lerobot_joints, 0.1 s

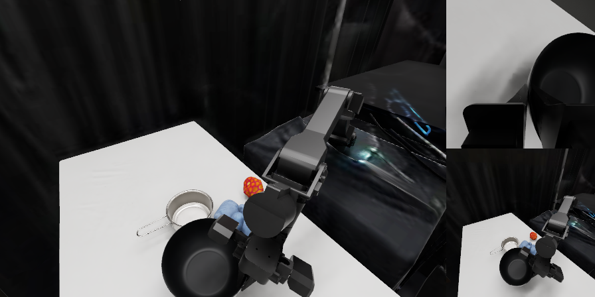R joints 21 137 119 -38 6 -14, 562 199 92, 54 10 -83, 49 -85 22, 2. Camera 680 342 523, -42 -71 -57, -85 52 -2
{"j1.pos": 21.3, "j2.pos": 137.4, "j3.pos": 119.0, "j4.pos": -38.4, "j5.pos": 6.2, "j6.pos": -14.1, "grip.pos": 2}

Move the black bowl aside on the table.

{"j1.pos": 21.0, "j2.pos": 137.2, "j3.pos": 119.3, "j4.pos": -39.0, "j5.pos": 6.1, "j6.pos": -14.4, "grip.pos": 0}
